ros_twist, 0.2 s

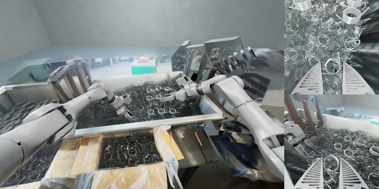R 674 -132 291, 49 61 -62, 75 -66 -6, 51. L 658 101 115, 17 -46 -87, -94 -34 -1, 64. Base. Camera 53 26 776, 81 -1 -59, -1 -100 0

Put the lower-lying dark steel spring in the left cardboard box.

right_twist: {linear: {x: -0.236, y: 0.153, z: 0.004}, angular: {x: 0.15, y: -0.07, z: 0.44}}
right_gripper: {position: 0.010}
left_twist: {linear: {x: 0.002, y: -0.011, z: -0.026}, angular: {x: -0.01, y: 0.02, z: 0.00}}
left_gripper: {position: 0.062}
cmd_vel: {linear: {x: 0.000, y: 0.000}, angular: {z: 0.00}}
